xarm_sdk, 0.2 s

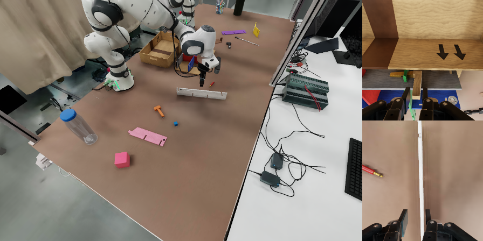R 558 -363 123, -1 1 -100, 33 -94 -1, 32. L 190 70 114, 56 8 -83, -12 99 1, 24. Camera 852 -1152 858, -30 50 -81, 88 48 -2
right.set_servo_cartesian([557.8, -363.1, 123.1, -179.2, 0.2, 19.2])
right.set_gripper_position(308)
left.set_servo_cartesian([190.1, 69.8, 114.4, 179.2, 34.3, -173.4])
left.set_gripper_position(228)

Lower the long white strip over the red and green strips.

right.set_servo_cartesian([554.2, -370.8, 122.1, -180.2, 0.0, 19.0])
right.set_gripper_position(306)
left.set_servo_cartesian([190.0, 69.6, 114.4, 179.3, 34.3, -173.4])
left.set_gripper_position(231)
